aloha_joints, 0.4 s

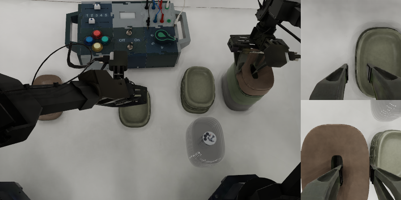R joints -8 24 5 1 81 171, 363 -341 142, -35 8 -93, 0 100 8, 38. L joints -48 24 25 30 31 -73, 314 18 55, 33 2 -94, 0 -100 -2, 26. Camera 4 -2 767, 39 -9 -92, -4 -100 8
[-0.841, 0.415, 0.442, 0.527, 0.545, -1.275, 0.39, -0.139, 0.411, 0.094, 0.018, 1.419, 2.987, 0.57]

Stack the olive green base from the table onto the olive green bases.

[-0.845, 0.484, 0.437, 0.580, 0.475, -1.318, 0.38, -0.140, 0.422, 0.102, 0.020, 1.399, 2.988, 0.41]
